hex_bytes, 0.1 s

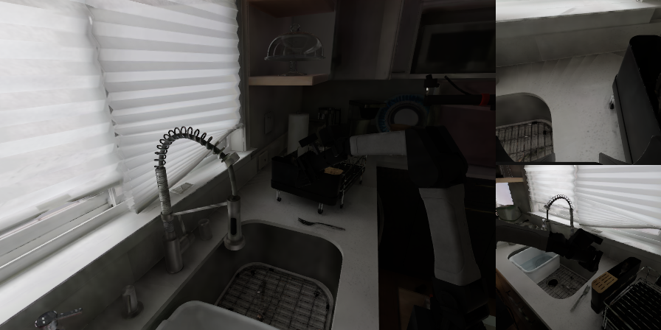R 189 401 846, -67 56 48, 59 1 81, 51. Camera 565, -1 36 93, 100 2 0

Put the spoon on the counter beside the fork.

87D89F81979E8B682E525
